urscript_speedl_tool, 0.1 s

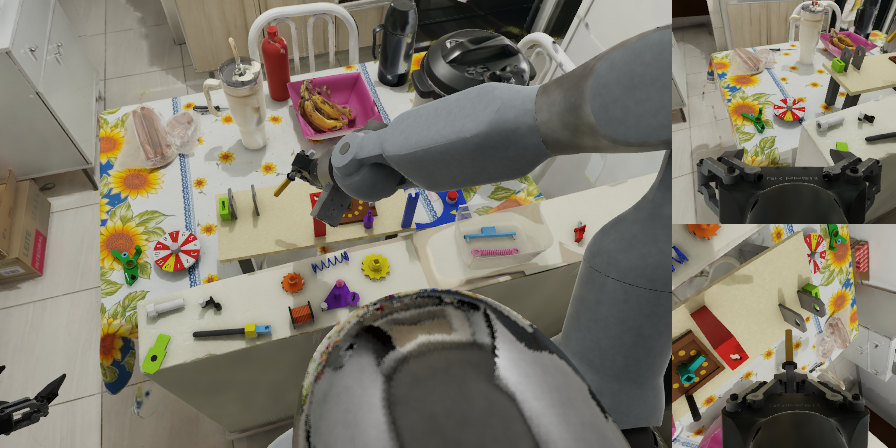R -80 693 547, -44 72 54, -79 -59 15, 10. L -478 724 177, 11 61 79, 99 -2 -13, 102. Camera 1019, 0 85 53, 100 0 0

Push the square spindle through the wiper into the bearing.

speedl(in_tool([-0.108, -0.096, 0.003, 0.09, -0.13, -0.83]), a=5) # right
rq_move(255) # right
speedl(in_tool([0.000, 0.000, 0.000, 0.00, 0.00, 0.00]), a=5) # left
rq_move(0) # left
